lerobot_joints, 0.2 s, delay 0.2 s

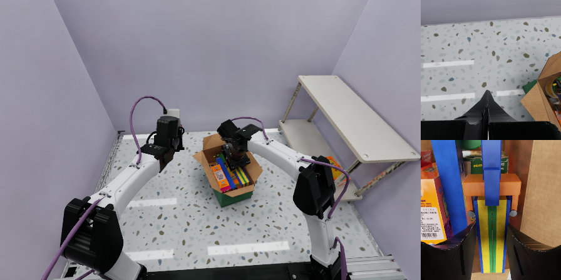R joints 35 122 112 -64 11 15, 382 -72 123, 33 0 -95, 29 -95 10, 35. L joints -21 92 76 -13 -16 -8, 460 179 232, 88 -4 -47, -5 -100 0, 0. Camera -89 68 812, 68 -4 -73, -6 -100 0
{"right_j1.pos": 35.1, "right_j2.pos": 121.9, "right_j3.pos": 112.3, "right_j4.pos": -64.1, "right_j5.pos": 10.9, "right_j6.pos": 14.9, "right_grip.pos": 40, "left_j1.pos": -20.5, "left_j2.pos": 92.4, "left_j3.pos": 76.4, "left_j4.pos": -12.9, "left_j5.pos": -15.8, "left_j6.pos": -8.3, "left_grip.pos": 0}

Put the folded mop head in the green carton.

{"right_j1.pos": 35.0, "right_j2.pos": 121.4, "right_j3.pos": 106.7, "right_j4.pos": -59.4, "right_j5.pos": 11.8, "right_j6.pos": 15.0, "right_grip.pos": 0, "left_j1.pos": -20.5, "left_j2.pos": 92.4, "left_j3.pos": 76.4, "left_j4.pos": -12.9, "left_j5.pos": -15.8, "left_j6.pos": -8.3, "left_grip.pos": 0}
